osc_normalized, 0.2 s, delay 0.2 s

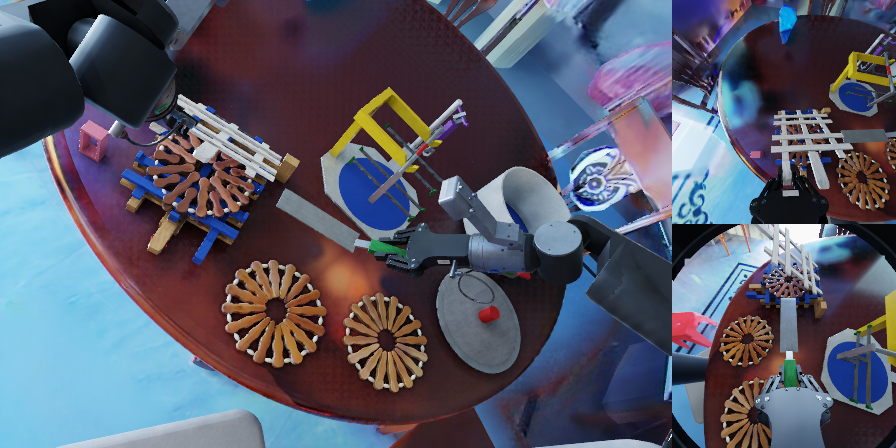R 373 -269 118, 36 53 -77, 83 -56 0, 22. L 520 80 204, 43 -29 -85, -56 -83 0, 14. Camera 136 197 697, 38 -51 -77, -22 -86 46

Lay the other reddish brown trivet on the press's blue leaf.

[0.029, -0.130, -0.124, -0.003, 0.000, -0.147, 1.00, -0.044, 0.029, -0.079, -0.028, -0.044, -0.001, 1.00]
